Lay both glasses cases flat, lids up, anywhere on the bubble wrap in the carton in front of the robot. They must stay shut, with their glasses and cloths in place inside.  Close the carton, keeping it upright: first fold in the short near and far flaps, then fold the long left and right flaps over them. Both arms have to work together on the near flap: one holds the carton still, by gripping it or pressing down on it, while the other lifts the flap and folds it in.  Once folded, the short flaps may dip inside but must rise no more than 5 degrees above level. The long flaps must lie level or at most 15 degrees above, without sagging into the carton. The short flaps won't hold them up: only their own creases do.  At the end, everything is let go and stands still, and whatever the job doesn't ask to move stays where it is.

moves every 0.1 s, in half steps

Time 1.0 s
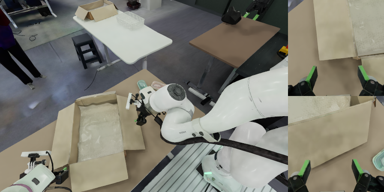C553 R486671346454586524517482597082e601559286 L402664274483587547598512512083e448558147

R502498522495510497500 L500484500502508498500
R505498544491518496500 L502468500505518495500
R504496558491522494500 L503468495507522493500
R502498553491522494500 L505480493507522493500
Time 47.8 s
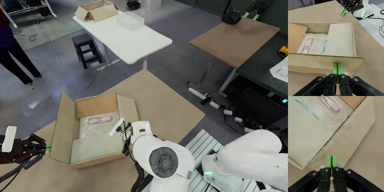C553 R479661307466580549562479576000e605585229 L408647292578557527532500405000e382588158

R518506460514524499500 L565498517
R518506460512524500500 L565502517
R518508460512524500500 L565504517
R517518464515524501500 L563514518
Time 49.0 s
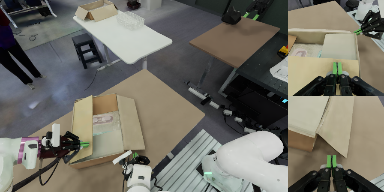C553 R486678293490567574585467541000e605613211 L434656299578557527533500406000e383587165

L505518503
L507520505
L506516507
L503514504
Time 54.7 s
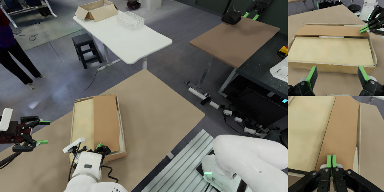C553 R447659298490567574585467542000e569610218 L395645309580553528533500405083e376600175

R498510498
R498506500
R500506500
R500506500
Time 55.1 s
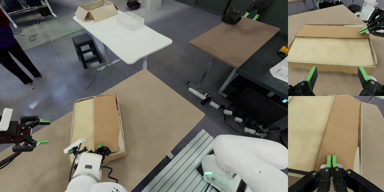C553 R447661298490567574585467541000e569610218 L395645309580553528533500405083e376600175

hold
hold
hold
hold
R505452497500500500514
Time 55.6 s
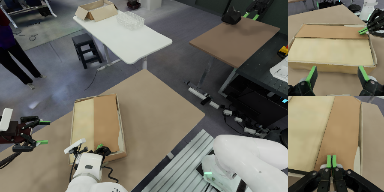C553 R446660298490566574585467541002e570610218 L395645309580553528533500405083e376600175

R509406494500500500508
R539388480498500498540
R562406473498500498540
R547454482502500498540
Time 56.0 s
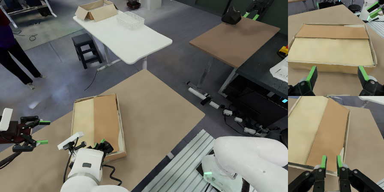C553 R454640294489567573585468542025e576603219 L395645309580553528533500405083e376600175

R517490494502500500540
R494508509500502500540
R494502509500502500540
R499498496500500498535
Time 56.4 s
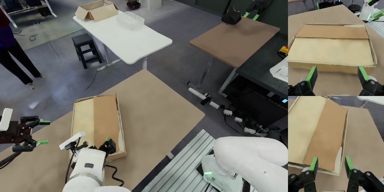C553 R454640294490567574585467541060e578603218 L395645309580553528533500405083e376600175

R503500495500500498527
R500500502500500500518
R499500504500500500509
hold
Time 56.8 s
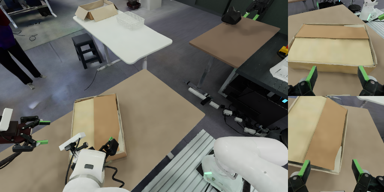C553 R454640294490567574585467541083e578603218 L395645309580553528533500405083e376600175

hold
hold
hold
hold
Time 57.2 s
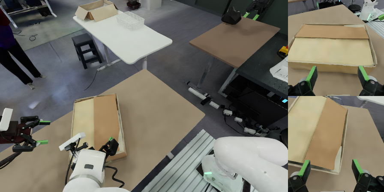C553 R454640294490567574585467541083e578603218 L395645309580553528533500405083e376600175

hold
hold
hold
hold
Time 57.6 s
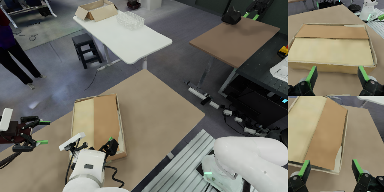C553 R454640294490567574585467541083e578603218 L395645309580553528533500405083e376600175

hold
hold
hold
hold
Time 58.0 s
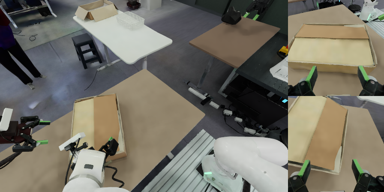C553 R454640294490567574585467541083e578603218 L395645309580553528533500405083e376600175

done
